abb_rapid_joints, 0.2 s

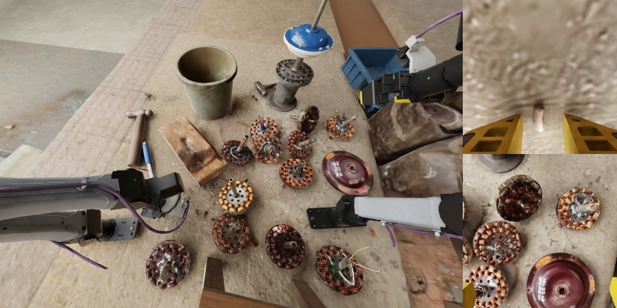R joints -12 78 98 -83 -5 -12, 277 -445 315, 46 -1 -89, 1 -100 1, 93. L joints -69 84 36 -43 0 36, 72 214 13, 0 1 -100, -97 26 0, 26. Camera -33 -5 617, 45 -5 -89, -5 -100 3
T_ROB_R: MoveAbsJ [-12.2,77.8,97.9,-83.3,-5.3,-12.1], vmax, fine, tool0;
T_ROB_R: g_MoveTo 93.0;
T_ROB_L: MoveAbsJ [-69.3,83.9,36.4,-43.1,-0.2,35.9], vmax, fine, tool0;
T_ROB_L: g_MoveTo 25.7;

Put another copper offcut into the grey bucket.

T_ROB_L: MoveAbsJ [-69.3,85.0,36.5,-41.4,-0.5,35.9], vmax, fine, tool0;
T_ROB_L: g_MoveTo 25.5;
